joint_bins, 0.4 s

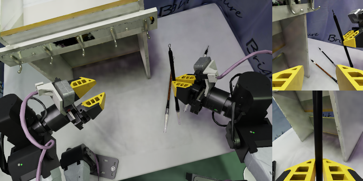R joints 16 63 35 8 -51 2, 265 -22 225, 36 91 -21, 86 -41 -30, 8. L joints 36 26 36 -34 75 20, 191 171 284, 75 -65 -11, -64 -76 7, 41. Camera 60 -6 719, 31 17 -93, 20 -97 -11

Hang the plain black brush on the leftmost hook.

136 133 104 215 98 148 0 65 144 116 200 124 88 107
